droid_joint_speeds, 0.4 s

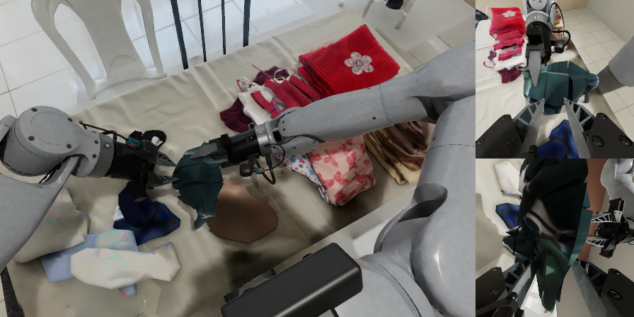R joints 7 -36 -48 -109 -24 -13 -33, 372 3 217, 25 95 -18, 4 17 98, 45. L joints 8 -33 -9 -104 -38 27 -73, 348 70 266, -17 -59 -79, -97 24 2, 32. Camera 103 31 824, 35 -18 -92, -45 -89 0

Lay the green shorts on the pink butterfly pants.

[0.36, 0.90, -0.32, -0.23, -0.34, -0.31, 0.19, 1.00, 0.09, 0.71, -0.01, -0.18, -0.17, 0.47, 0.34, 0.62]
